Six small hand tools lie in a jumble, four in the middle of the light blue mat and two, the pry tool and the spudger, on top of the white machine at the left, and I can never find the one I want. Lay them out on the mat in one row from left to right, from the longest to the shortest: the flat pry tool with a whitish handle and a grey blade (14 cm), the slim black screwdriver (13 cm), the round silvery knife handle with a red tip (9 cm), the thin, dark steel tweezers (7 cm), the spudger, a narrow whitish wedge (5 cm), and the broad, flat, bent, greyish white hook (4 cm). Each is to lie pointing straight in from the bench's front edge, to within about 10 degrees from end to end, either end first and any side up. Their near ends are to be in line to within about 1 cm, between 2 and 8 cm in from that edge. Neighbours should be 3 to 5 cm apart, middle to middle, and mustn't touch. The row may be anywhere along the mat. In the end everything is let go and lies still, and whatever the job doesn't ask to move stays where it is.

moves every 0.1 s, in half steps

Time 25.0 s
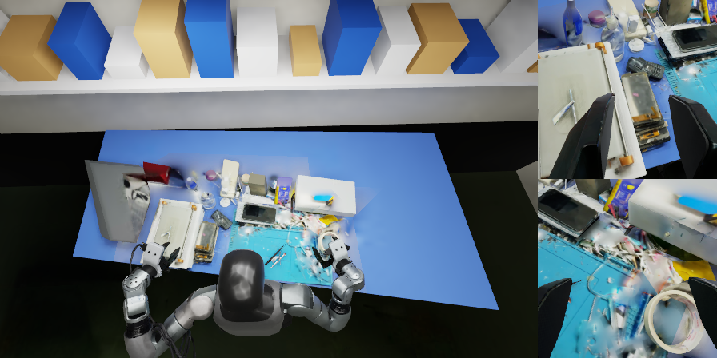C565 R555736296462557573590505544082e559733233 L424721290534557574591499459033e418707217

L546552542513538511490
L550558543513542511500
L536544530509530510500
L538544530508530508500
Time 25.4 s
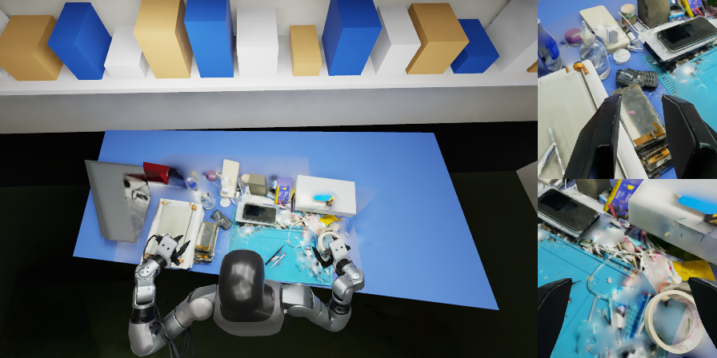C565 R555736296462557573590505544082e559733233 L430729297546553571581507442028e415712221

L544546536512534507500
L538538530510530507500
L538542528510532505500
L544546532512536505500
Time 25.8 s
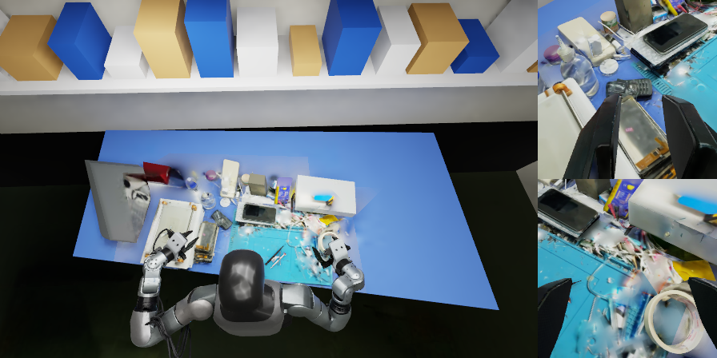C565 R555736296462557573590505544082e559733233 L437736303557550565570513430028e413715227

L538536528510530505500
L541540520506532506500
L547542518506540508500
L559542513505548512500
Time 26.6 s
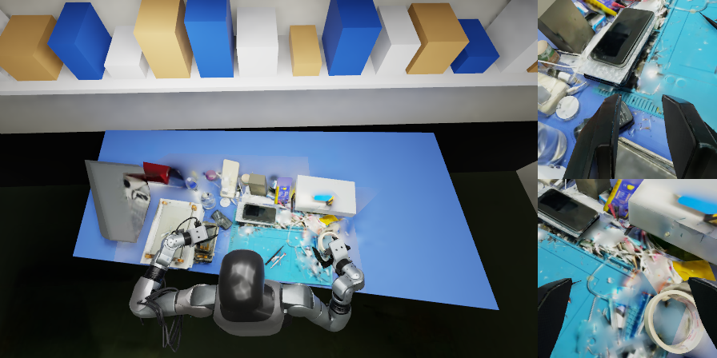C565 R555736296462557573590505544082e559733233 L454747308576556534528520406028e408713247

L557526473489544523500
L554530469489544525500
L552534465487544525500
L550536463487542527500
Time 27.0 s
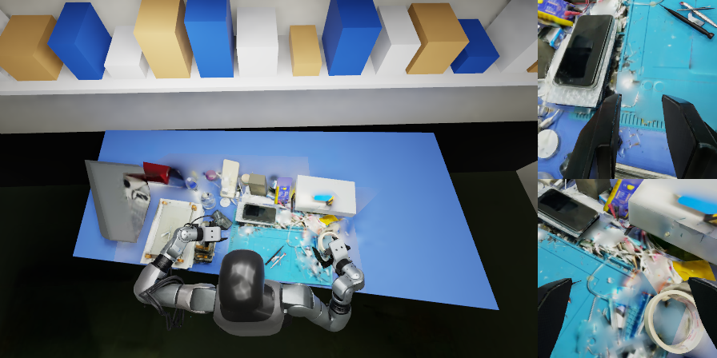C565 R555736296462557573590505544082e559733233 L464749304575565512500518402028e409715257

L548536465491542528500
L546532470496542530500
L545528472500542530500
L545526474502542530500
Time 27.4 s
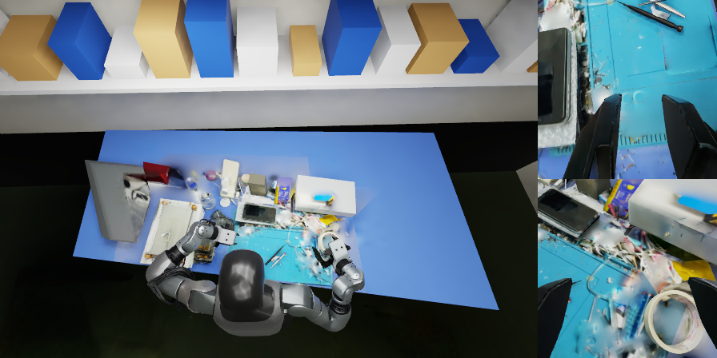C565 R555736296462557573590505544082e559733233 L474754300565575493473514405028e414721268

L543526476504542530500
L543524478507542528500
L541524480509542528500
L543522480511542525500
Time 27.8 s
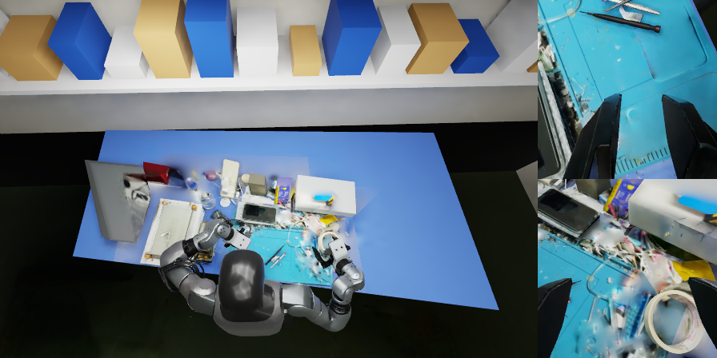C565 R555736296462557573590505544082e559733233 L483758295550584479448510415028e422723279

L543520484513542525500
L541520486515542523500e559480557
L541520488517542523500e561474553
L541520484517542521500
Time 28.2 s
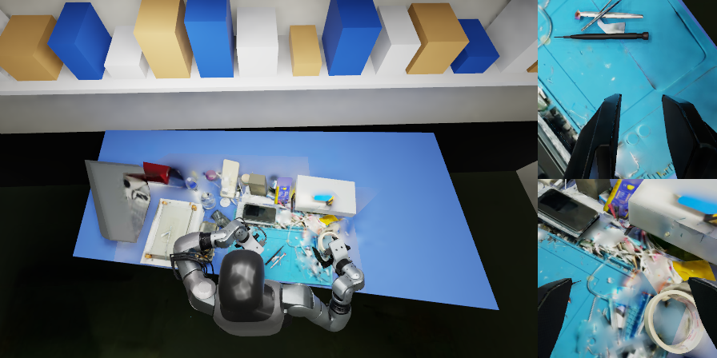C565 R555736296462557573590505544082e559733233 L490761292535590475429507430028e431722288

L545520484517542519500
L544518490521540517500
L544516492523542517500
L544514492525542515500e575464524
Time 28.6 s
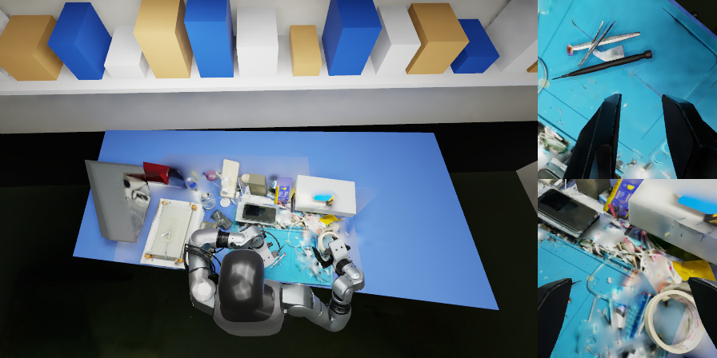C565 R555736296462557573590505544082e559733233 L500765288518595476412505453028e446720294

L546514494525542513500e577460520
L544516490523542511500
L545518486521542511500
L546516490524542509500
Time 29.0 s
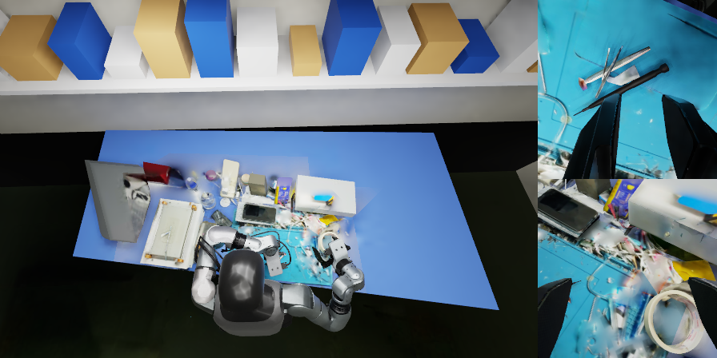C565 R555736296462557573590505544082e559733233 L509768284506598483403502477028e460716296

L546514496528542507500
L530508502520528503500e548474493
L524510507518522501500e538478494
L520514503514518501500
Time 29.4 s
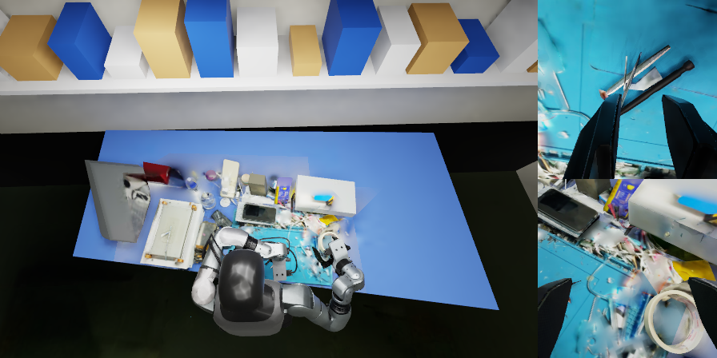C565 R555736296462557573590505544082e559733233 L514771283501600493400501494028e469714295

L522516495512520501500
L520512503512518499500
L514506507512514499500
L511504509510508499500
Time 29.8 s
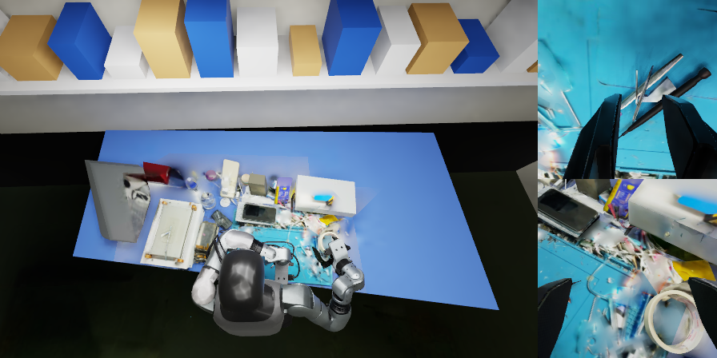C565 R555736296462557573590505544082e559733233 L516774281500600496400500502028e473715293

L506506508508506498500
L506508508506504498500
L504510506506504498500
L504510508506504498500
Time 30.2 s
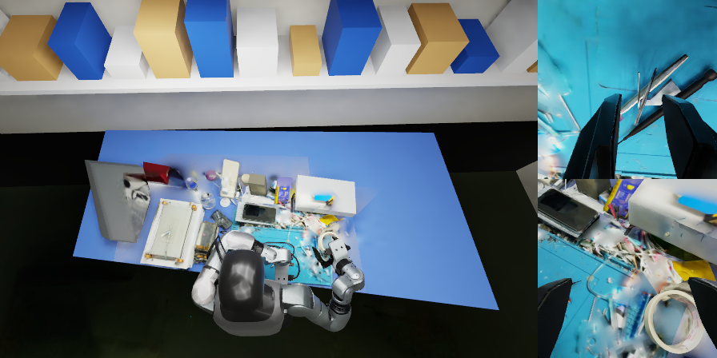C565 R555736296462557573590505544082e559733233 L517777282499600497400500503028e473716292

L504504506504504498500
L504498506504504498500
L504494504504504498500
L504494504504504498500
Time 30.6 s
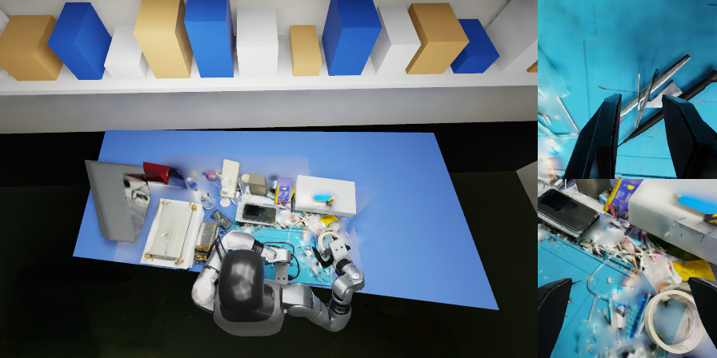C565 R555736296462557573590505544082e559733233 L517778282500600497400500503028e473717292

L504494504504504500500
L504494504
L504496504
L502496504
L502498504
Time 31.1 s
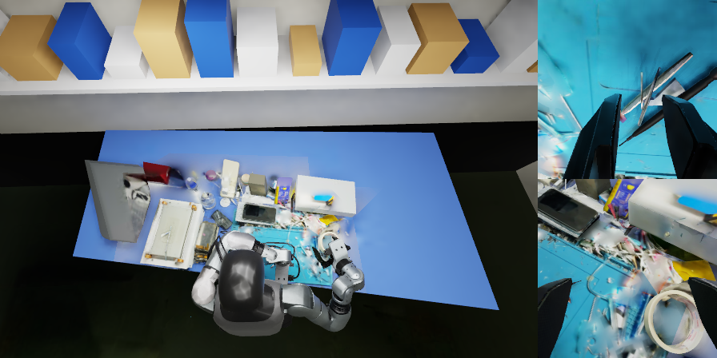C565 R555736296462557573590505544082e559733233 L517777282500600499400500505028e474716292

hold
hold
hold
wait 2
L496504502500504502500
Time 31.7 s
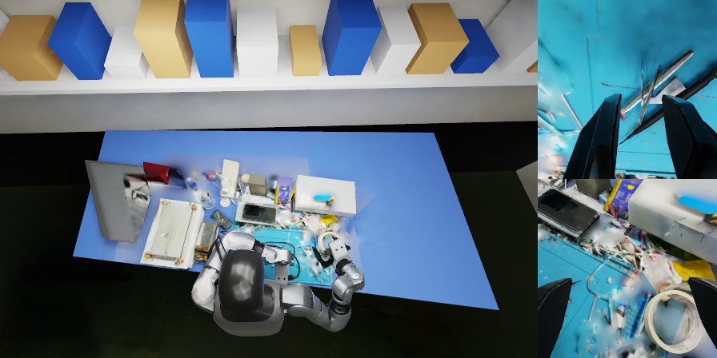C565 R555736296462557573590505544082e559733233 L517777282500600499400500505028e474716292

L492508504500510504500
L490516505503512510500
L488520505503512514500
L492522504503508514500
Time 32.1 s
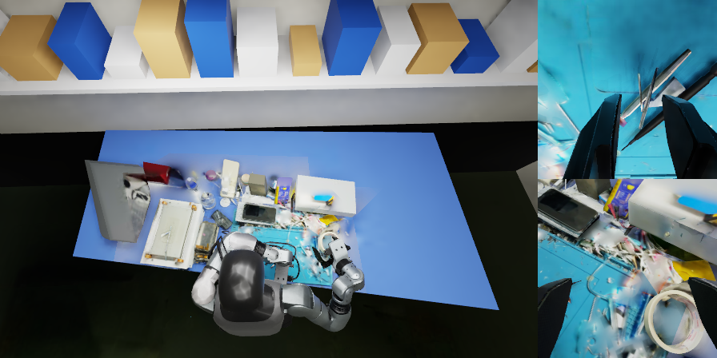C565 R555736296462557573590505544082e559733233 L517779282497600500401497511028e475716292

L492524504501504514500
L494522502501500514500
L494520500501498512500
L494514500500498508500
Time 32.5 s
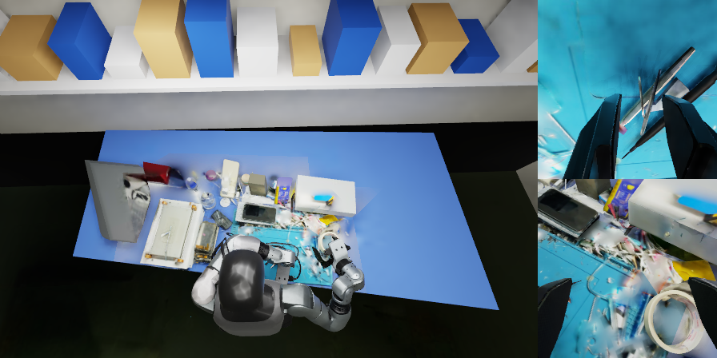C565 R555736296462557573590505544082e559733233 L517782283490599502401490513028e478718289

L492512498498498506500
L494508496
L494508496e506494498
L494506496498500502472e506494498
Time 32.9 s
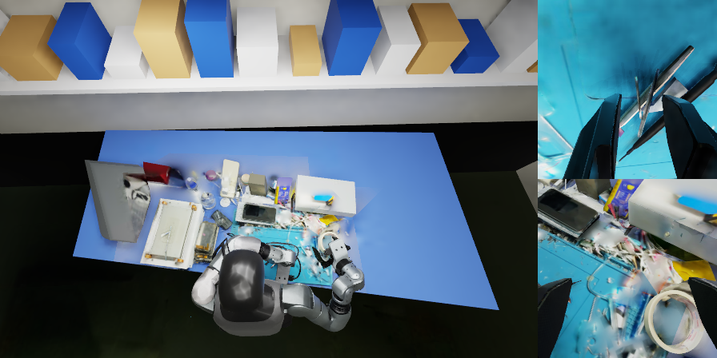C565 R555736296462557573590505544082e559733233 L516783284488599502402487513021e479718289

L494506496498500502472
L496506494498498502485
L496504496
L496504496
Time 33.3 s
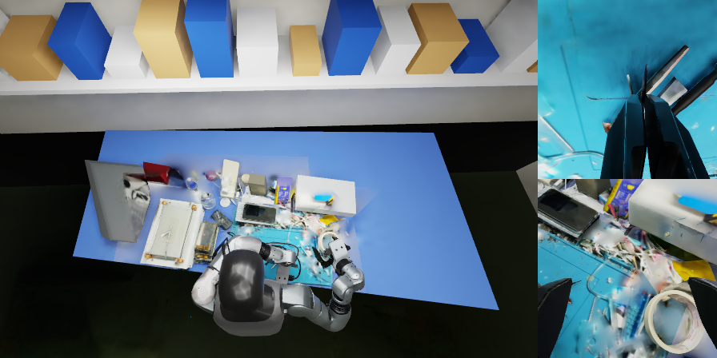C565 R555736296462557573590505544082e559733233 L516783284487599502402487512003e480717289

L496504496
L496494498
L496482496
L500470496
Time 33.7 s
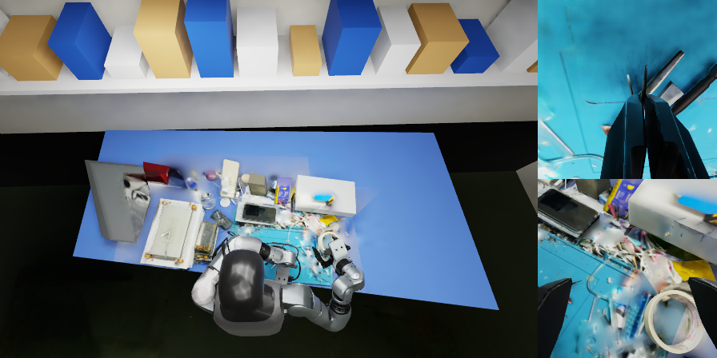C565 R555736296462557573590505544082e559733233 L516782283487599502402487513003e479716289

L502460502
L484470501502498494498
L464480498503498490498
L440490497505498486498
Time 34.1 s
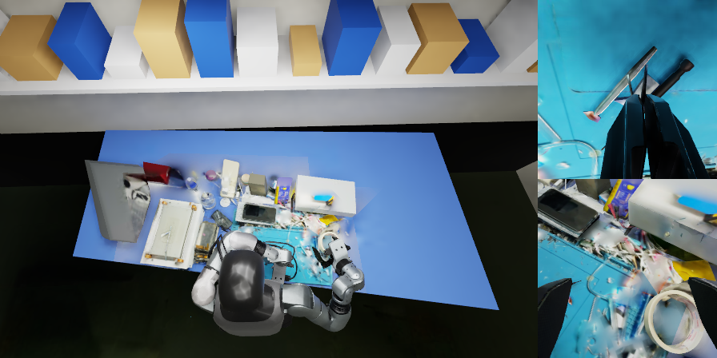C565 R555736296462557573590505544082e559733233 L511778283489599501401489511003e474713292

L436494497509500483498
L438496497511500485498
L462496496507502488498
L470502498507502490498
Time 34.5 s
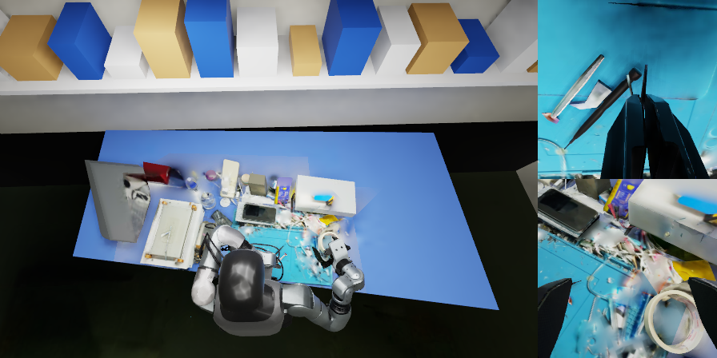C565 R555736296462557573590505544082e559733233 L500778282495600505401494510003e465712296

L474506501507500490498
L474508503506498492498
L478508503506500492498
L484506503506500494498
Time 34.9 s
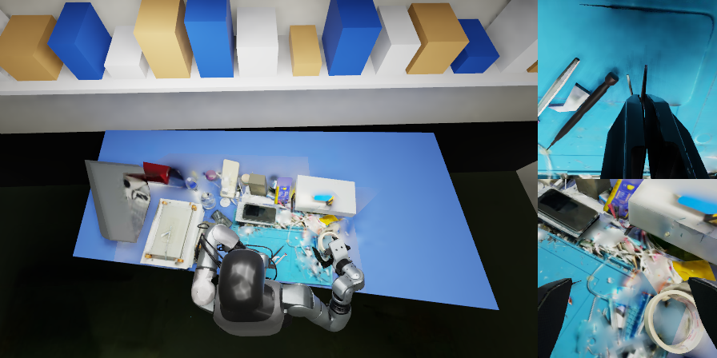C565 R555736296462557573590505544082e559733233 L496779282498600507400497509003e461712297

L486504503504500494498
L494506502504500496498
L498510504
L502514504
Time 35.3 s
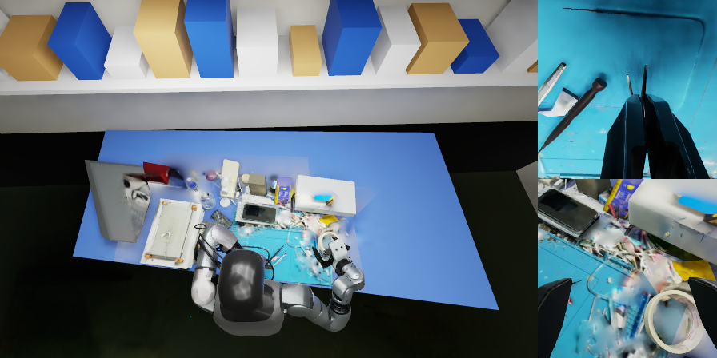C565 R555736296462557573590505544082e559733233 L493781282499600508400499508003e459713297

L502512506
L504506504
L506500502
L506498502
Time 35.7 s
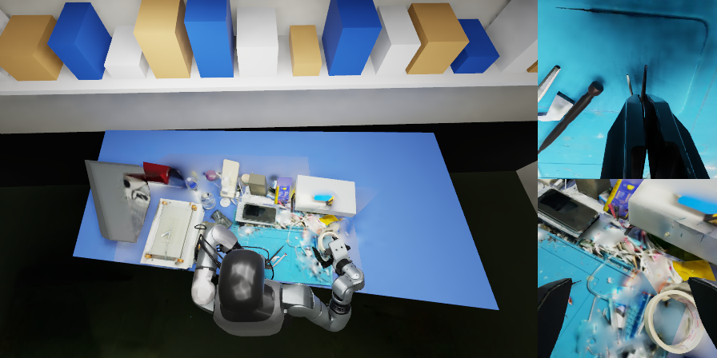C565 R555736296462557573590505544082e559733233 L493783282499600508400498508003e459714297

L506498504
L506498504
L504498502
L502498502
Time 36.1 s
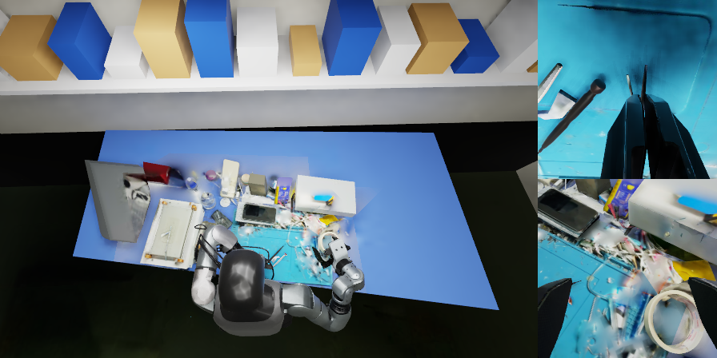C565 R555736296462557573590505544082e559733233 L494783282500600509400499508003e459714297

hold
hold
hold
L498500504492504500498
L499502510486508501498
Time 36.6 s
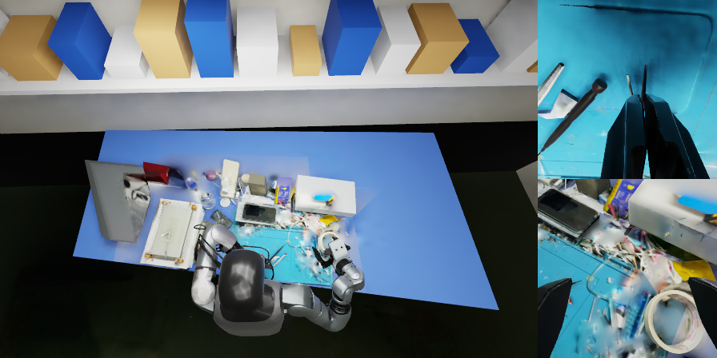C565 R555736296462557573590505544082e559733233 L494783283501600507400500510003e458713297

L497504512484508501498
L496502508486508503498
L498504504490504503498
L498506502
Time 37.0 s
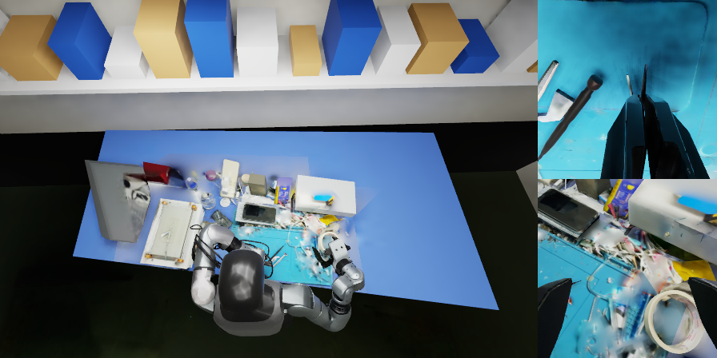C565 R555736296462557573590505544082e559733233 L494783284500600500401500514003e456712297

L498508502
L498508500
L496508498
L498506498
